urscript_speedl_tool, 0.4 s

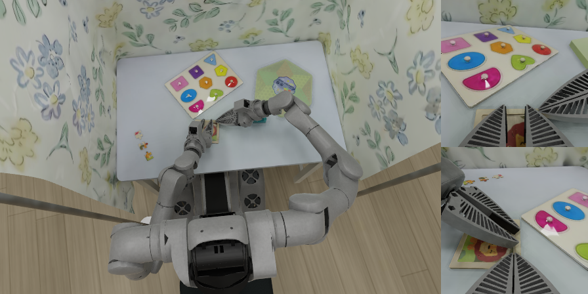R -18 1252 506, -79 61 2, 2 0 100, 0. L -72 1251 500, 19 60 77, 98 -16 -12, 26. Camera 1272, -1 96 29, 100 1 0

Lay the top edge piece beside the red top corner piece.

speedl(in_tool([0.000, 0.000, 0.000, 0.00, 0.00, 0.00]), a=5) # right
rq_move(255) # right
speedl(in_tool([0.006, 0.011, -0.004, 0.19, 0.02, 0.22]), a=5) # left
rq_move(200) # left
